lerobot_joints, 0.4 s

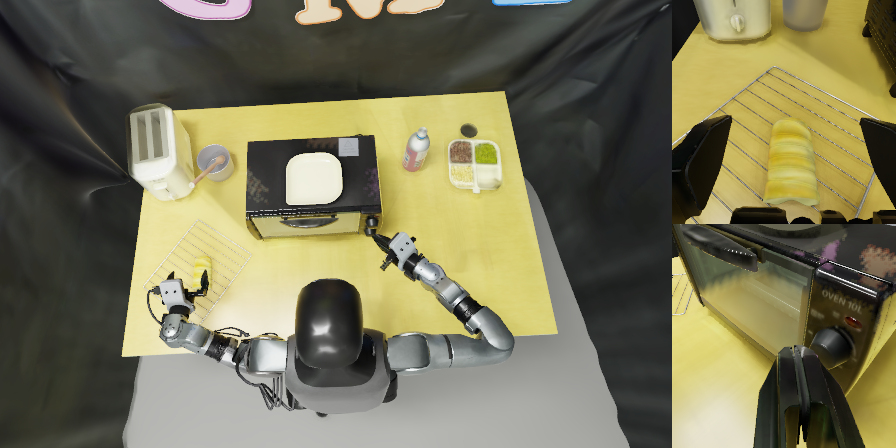R joints -13 -78 19 -31 65 1 11, 284 -104 180, 66 70 -27, 72 -69 -1, 0. L joints -13 22 72 -9 13 36 -75, 217 393 109, 93 1 -37, 3 -100 2, 81. Camera -22 -5 1149, 34 0 -94, -2 -100 -1
{"right_j1.pos": -13.4, "right_j2.pos": -77.7, "right_j3.pos": 19.1, "right_j4.pos": -30.9, "right_j5.pos": 64.7, "right_j6.pos": 1.3, "right_j7.pos": 10.6, "right_grip.pos": 0, "left_j1.pos": -13.2, "left_j2.pos": 21.8, "left_j3.pos": 72.0, "left_j4.pos": -9.3, "left_j5.pos": 12.6, "left_j6.pos": 36.0, "left_j7.pos": -75.2, "left_grip.pos": 99}

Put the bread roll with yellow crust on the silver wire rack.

{"done": true}
